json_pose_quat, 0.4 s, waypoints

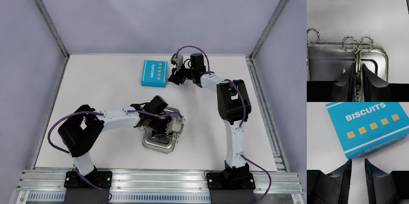R 525 -63 74, 42 80 -44, 89 -46 0, 22. L 189 -38 66, -16 -67 -72, -97 24 -1, 12. Camera -180 18 965, 52 1 -85, 1 -100 -1
{"right": {"position": [0.525, -0.063, 0.074], "rotation": [0.276, -0.726, -0.438, -0.454], "gripper": 0.022}, "left": {"position": [0.189, -0.038, 0.066], "rotation": [0.289, 0.571, -0.732, 0.234], "gripper": 0.012}}

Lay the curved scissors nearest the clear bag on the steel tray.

{"right": {"rotation": [0.275, -0.725, -0.438, -0.454]}, "left": {"position": [0.187, -0.051, 0.085], "rotation": [0.299, 0.555, -0.733, 0.256], "gripper": 0.000}}
